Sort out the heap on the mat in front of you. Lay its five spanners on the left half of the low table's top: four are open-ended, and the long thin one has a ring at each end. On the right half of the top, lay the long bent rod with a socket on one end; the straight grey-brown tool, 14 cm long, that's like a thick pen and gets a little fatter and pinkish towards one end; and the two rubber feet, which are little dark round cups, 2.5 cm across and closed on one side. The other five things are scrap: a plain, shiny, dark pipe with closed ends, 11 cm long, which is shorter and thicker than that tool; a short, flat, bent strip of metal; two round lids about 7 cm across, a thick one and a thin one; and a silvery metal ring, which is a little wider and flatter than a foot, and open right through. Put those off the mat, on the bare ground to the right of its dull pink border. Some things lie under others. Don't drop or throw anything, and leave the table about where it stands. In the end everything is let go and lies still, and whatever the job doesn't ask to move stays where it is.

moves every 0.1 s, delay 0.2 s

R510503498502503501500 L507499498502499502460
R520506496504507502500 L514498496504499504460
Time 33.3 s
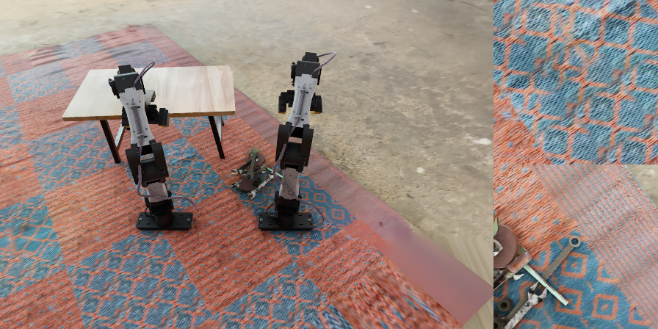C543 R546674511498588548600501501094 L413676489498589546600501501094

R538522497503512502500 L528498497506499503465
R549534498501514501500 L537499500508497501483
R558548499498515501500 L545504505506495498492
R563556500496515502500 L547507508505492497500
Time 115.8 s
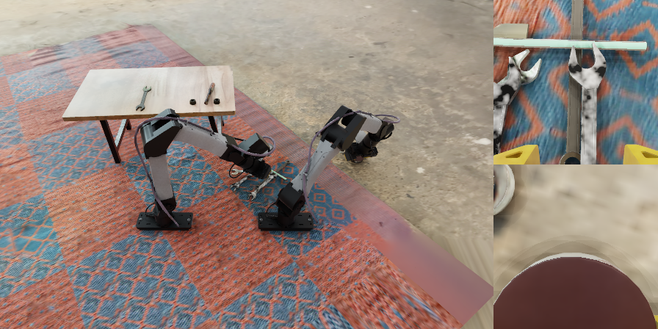C543 R620750531489592538597501525064 L516732489540575553577503437037

L505530505499503501500
L504526504498503501500
L502520503498503501500
L502517503498503500500
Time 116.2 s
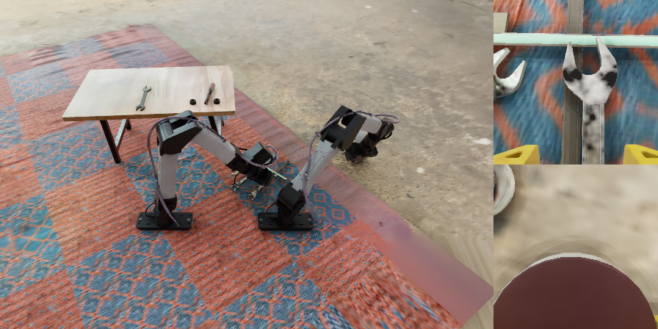C543 R620750531489592538597501525064 L518743492540575553577504436037

L502513502
L502512501
L504508496499504500500
L507505490499505500500
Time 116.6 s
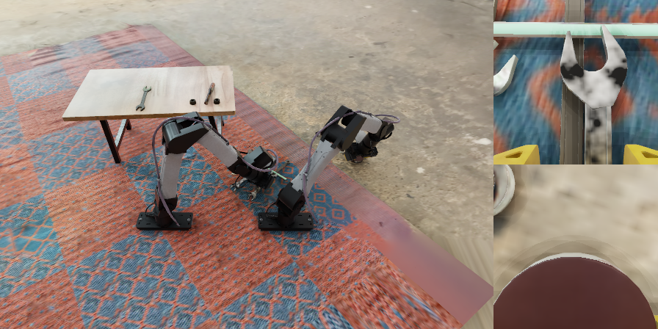C543 R620750531489592538597501525064 L518747493540575552577504436037

L506503491499505500500
L505502494499504500500
L504502496499503500500
L504502496499503500500
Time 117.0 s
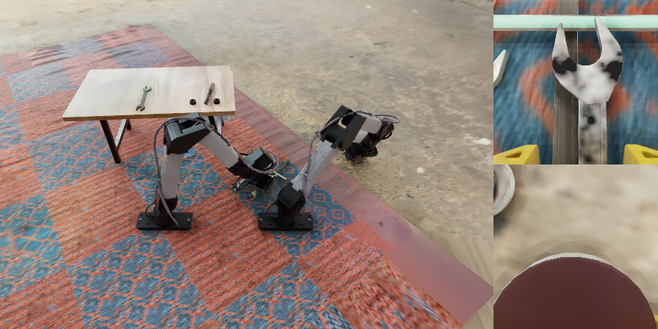C543 R620750531489592538597501525064 L519748492540576552576504435037

L504501496499503499500
L504501497499503499500
L503501497499503499500
L503501497499503500500
L503501497499503500500
L504501497499503499500
L504501497499503499500
L503501497499503500500
L503501497499503500500
L503501497499503499500
L503501497499503499500
L503501497499503500500
L504501497499503500500
L504501497499503499500
L504501497499503499500
L504501497499503500500
L504501497499503500500
L504501497499503499500
L504501497499503499500
L504501497499503500500
L503501497499503500500
L504501497499503499464
L504501497499503499464
L503501497499503500487
L503501497499503500489
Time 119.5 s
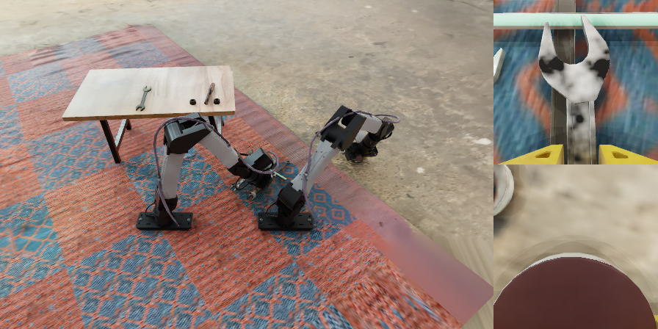C543 R620750531489592538597501525064 L519748492540576551576504435012

L503501498499503500489
L503501497499503500489
L503501497
L503501497
L503501498
L503501498
L503501497
L503501498
L503501498
L503501498
L503501498
L503501498
L503501498
L502500499
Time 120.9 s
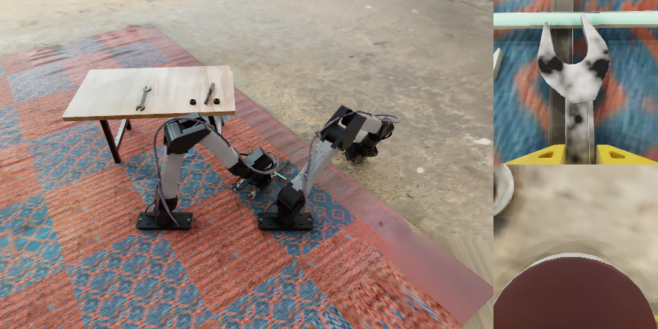C543 R620750531489592538597501525064 L519748492541576551575504434012

L502500499
L502500499
L502500499
hold
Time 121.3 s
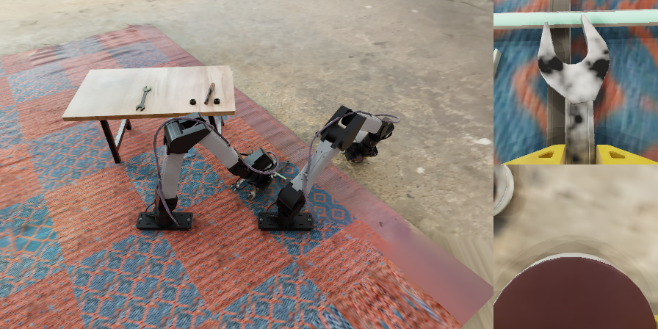C543 R620750531489592538597501525064 L519748492541576551575504434012

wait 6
R500500500500500500515 L511476503501500495490
R500500500500500500515 L520451507503500492490
R500500500500500500509 L515433509504498491490
L508417512507496490490
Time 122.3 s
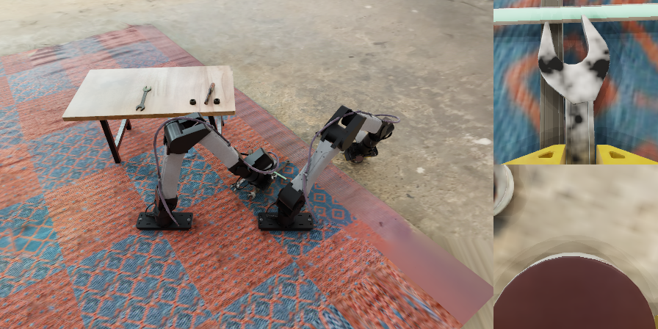C543 R620750531489592538597501525073 L520748491541578548573503432012

R509475500502501497500 L485405513508491490490
R517451501505503494500 L467400516509487491490
R506445489503507496500 L452403512508485492490
R490447475501512500500 L444407510509483491490
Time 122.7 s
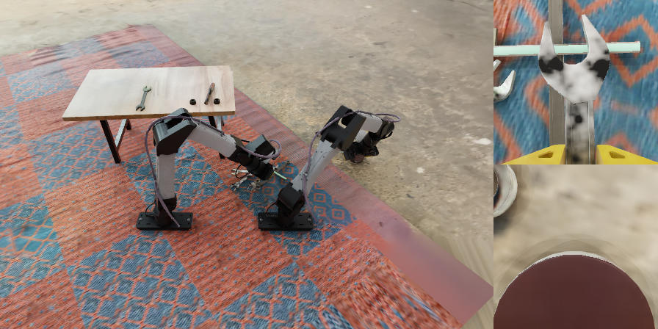C543 R621747532489592538597501525078 L518731490540578547574503432012

R472442469502522500500 L440412506508483491490
R461441469504531499500 L438416503508483492490
R455444467504539499500 L437418503508482492490
R452448463504544500500 L436419502509482492490
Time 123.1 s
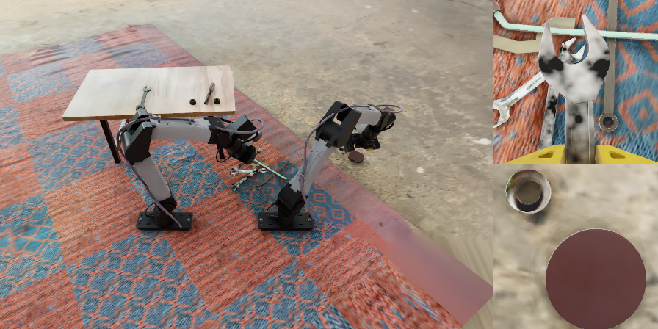C543 R616733527494591541599500513078 L499709487535579551581503441012

R455461463502542502500 L435424502507483491490
R462471463500540503500 L434428502506484491490
R475483470499532502500 L430433507507484492490
R483490475499525502500 L429438510507485494490
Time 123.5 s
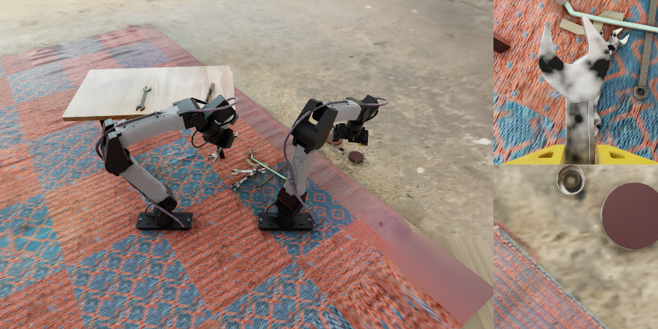C543 R600714517513589544596499472078 L476686484527578556589502454012

R494501484498517501500 L429446514508487497490
R500509490498510501500 L432453516508490500490
R500510492498506500500 L438465521505493503490
R500508492498504500500 L445474525503496505490
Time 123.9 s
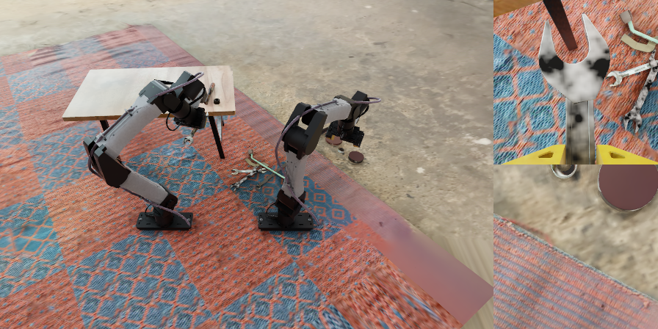C543 R597712514519589541589502455078 L452669490517576563597499475012

R499507492497503500500 L447480532502498505490
R499506493497502499500 L447483537502499505490
R499507493497501499500 L444485543504500505490
R499506493 L444485547505500505490
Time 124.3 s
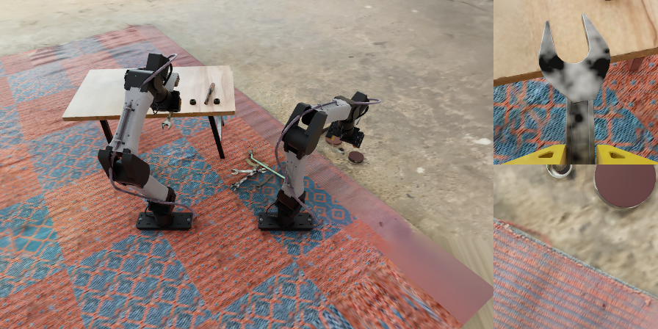C543 R598712514519589541588502453078 L433663499506576564599501490012

R499506493 L444482548507499505490
R499506493 L443483548506497504490
R499506493 L442488546504495503490
R499506493 L441489544502494503490
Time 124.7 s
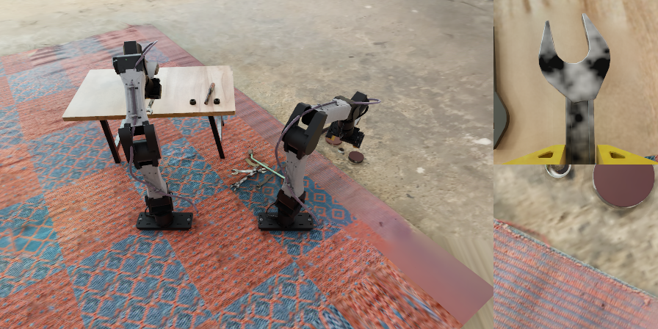C543 R598712514520589541588502453078 L412663517500578563600502497012

R499506494 L443493542503493505490
R499503496 L444497540503491507490
R500500498 L459516527499493505490
R500498499 L471531515496494503490
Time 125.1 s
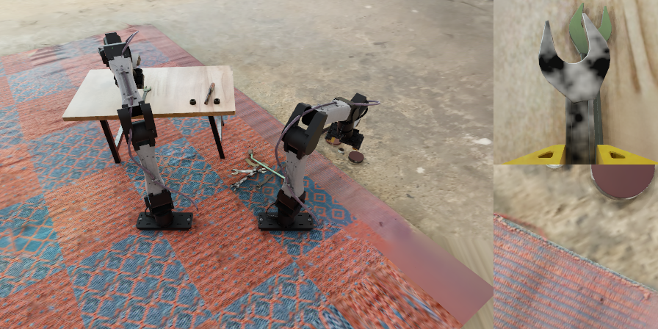C543 R597714512520590538588501453078 L390665536495579562600502506012

R500498499 L485524501497496504507
R500498499 L493513495499497505500
R500498499 L496502493501498505500
R500498499 L499495492502498506500
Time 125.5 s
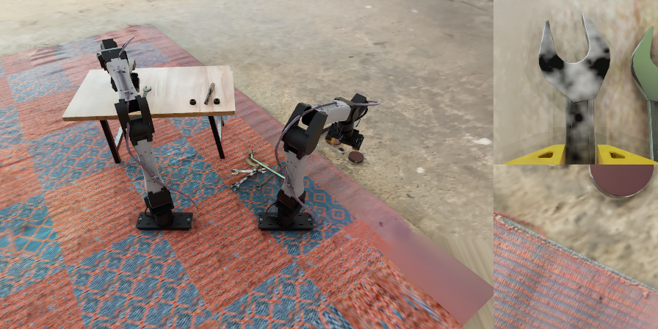C543 R598714512520590538588501453078 L385675542494581559600502508012

R500498499 L503494495502500504500
R500498499 L506498498501501501500
R500497499 L506498498
R500497500 L505497497
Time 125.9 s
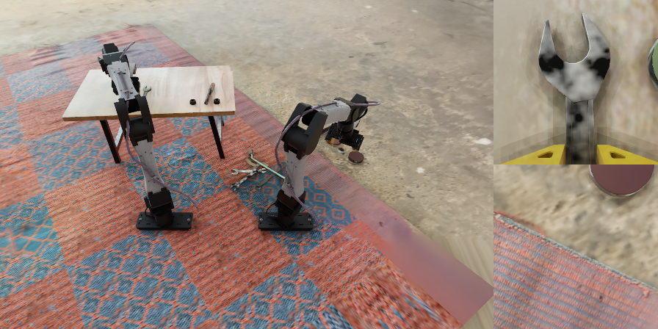C543 R597714512520590538588501452078 L384678543493581558600502508012

R500496500 L504497496
R500497500 L504497496
R500497500 L504497496
R500497500 L503497496
R500497500 L504497496
R500496500 L504497496
R500497500 L503497496
L503497496
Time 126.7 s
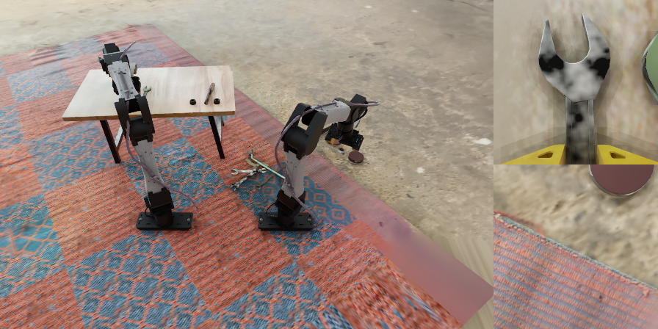C543 R597714512520590538588501452078 L385678543494581558600502508012

L503497496
L503497496
L504497496
L503497496
L503497496
L502497496
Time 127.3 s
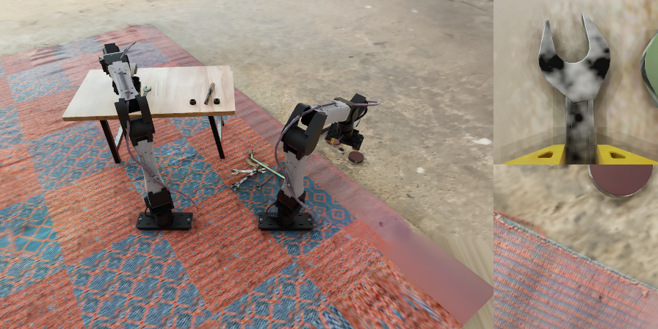C543 R597714512520590538588500452078 L385678543494581559600502508012

L502497496
L502497496
L502497496
L502497496
L502497496
L501497497
L500497498
L499497498
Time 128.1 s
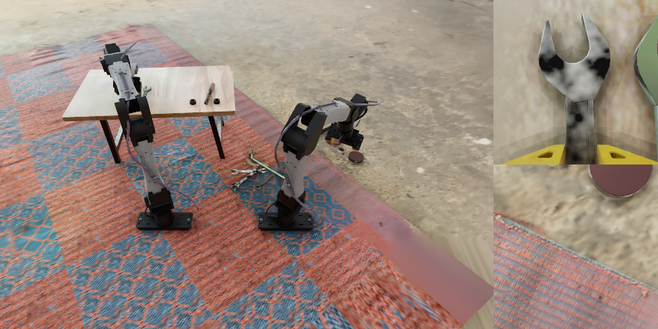C543 R597714512520590538588500452078 L386678543494581559600502507012

L499497498
L499497498500500501515
L499497498500500501515
L499497498500500501509
L498497498
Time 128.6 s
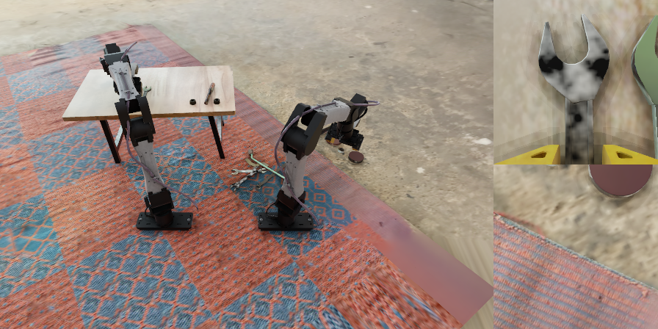C543 R597714512520590538588500452078 L386678543494581559600502507022

L498497498
L498497498
L498497498
L498497499
L496477496504498502500
L494457492506498503500
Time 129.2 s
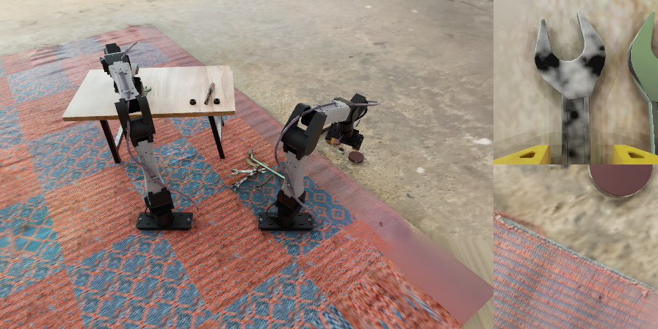C543 R597714512520590538588500452078 L386678542494581558600502506026

L509439482510502504500
L524437475512505505500
L543471463506511502512
L556494457504514500512
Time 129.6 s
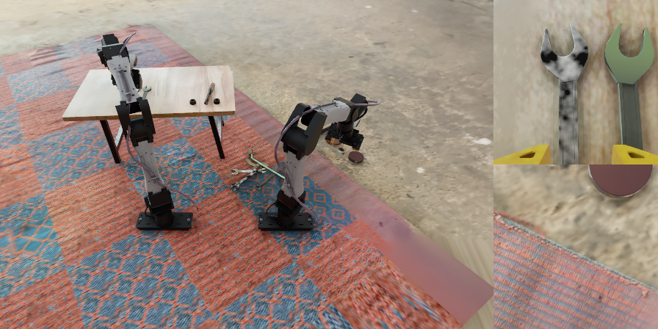C543 R597714512520590538588500452078 L389664535493579561600504506026

L567509453502518499506
L568513455501518499500
L565516458501517500500
L562519460502516501500
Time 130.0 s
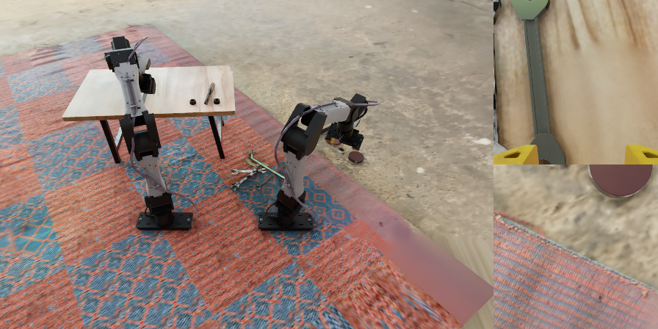C543 R597714512520590538588500452078 L408662521501576564599506492038

L561523463502515500500
L560526466501513500500
L561531470500512499500
L560535474499510498500
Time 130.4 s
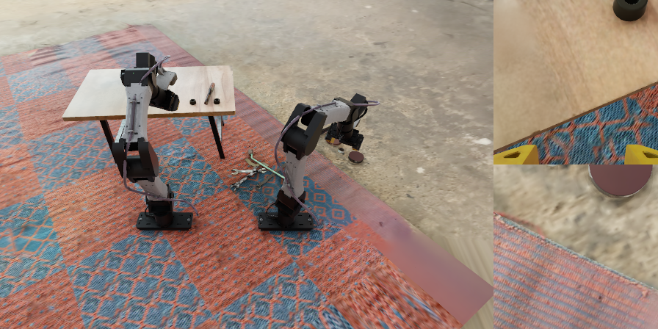C543 R597714512520590538588500452078 L435668504520574565593507464038

L559540478499508498500
L559542481499507498500
L560550485497506500500
L561556488496505502500
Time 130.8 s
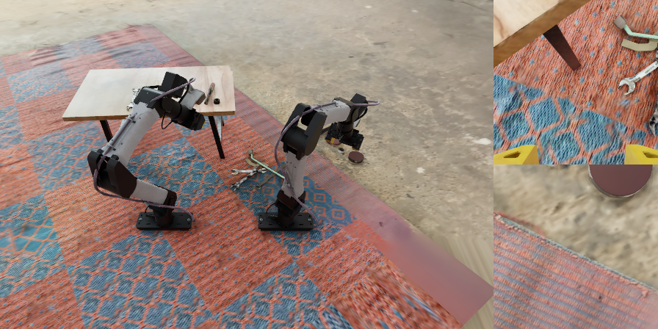C543 R597714512520590538588500452078 L460679493537571559581506442038

L550558489495504504500
L538558488494503506500
L523547489493502506500
L516535489493503504500
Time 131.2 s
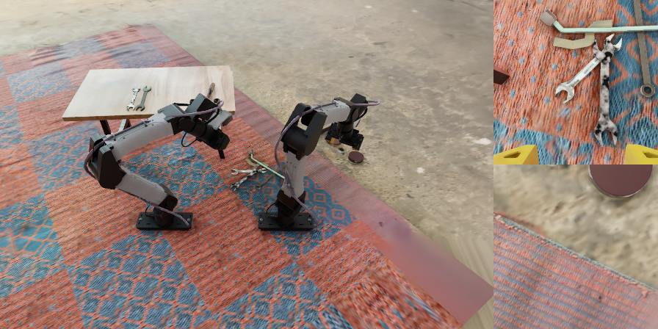C543 R597714512520590538588500452078 L480696487544575550572505431038

L508522495495501502500
L505514498497500501500
L504509500
L504508500
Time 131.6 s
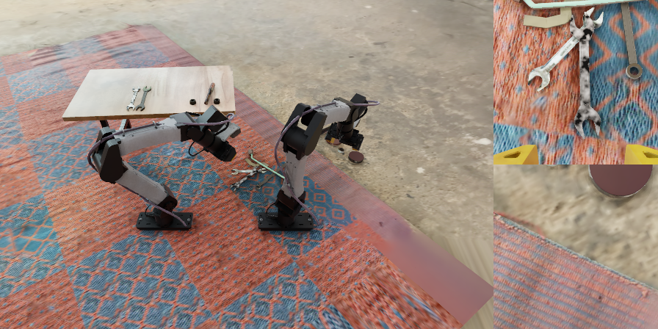C543 R597714512520590538588500452078 L483703484543578546570504428038

L504508500
L504508501
L503508501
L503508501
L503508501
L503508501
L504508501
L503508500
L502505500
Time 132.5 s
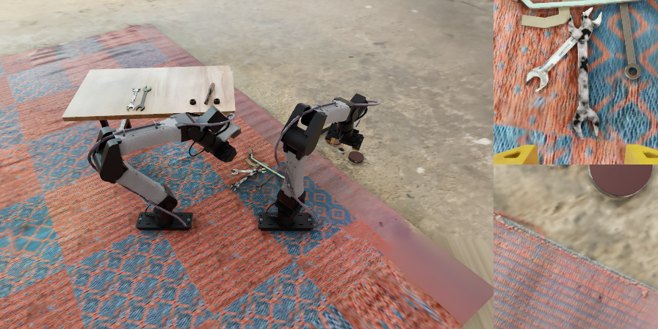C543 R597714512520590538588500452078 L483704484543578546570504428038

L501503500
L501503500
L501503500
L501503500
L501502500
L501502500
L501502500
L501502500
L501502500
L501502500
L501502500
hold
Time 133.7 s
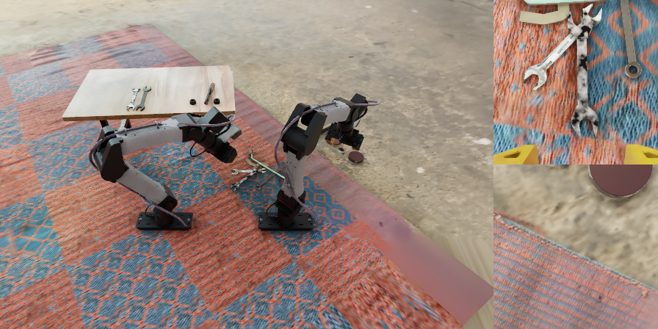C543 R597714512520590538588500452078 L484705484542579545570504429038

hold
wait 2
L503511508500498500500
L505521516500497500500
L512544523499497501500
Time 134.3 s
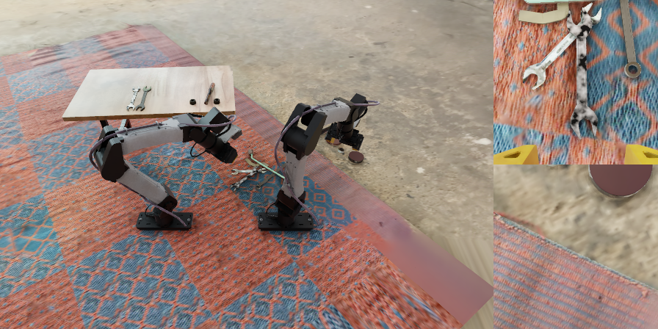C543 R597714512520590538588500453078 L485705485543578546570503429038

L518558528
L520568527498500503500
L518570525498501504500
L512560519498501504500
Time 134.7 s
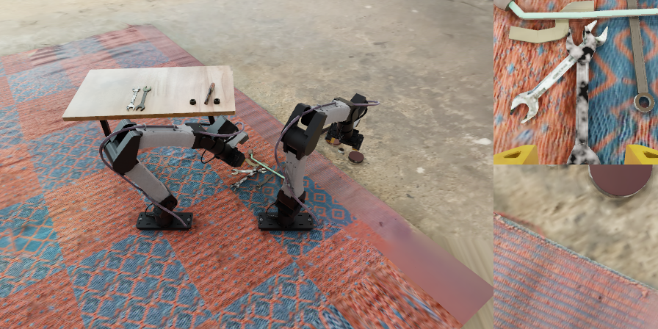C543 R597714512520590538588500453078 L493722494543577547572502431038

L507552513499501504500
L503539509
L501532507
L499524506
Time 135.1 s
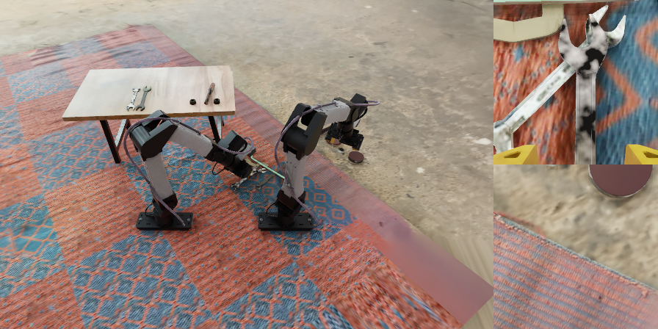C543 R597714512520590538588500453078 L498741499543578546572502430038

L498520506
L498515506
L498512505
L500508500500502502500
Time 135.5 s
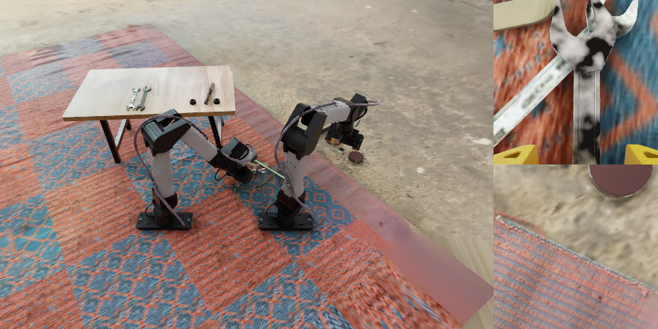C543 R597714512520590538588500453078 L499747499542578546572502430038

L503504496500503501500
L503502496500503501500
L501502499
hold
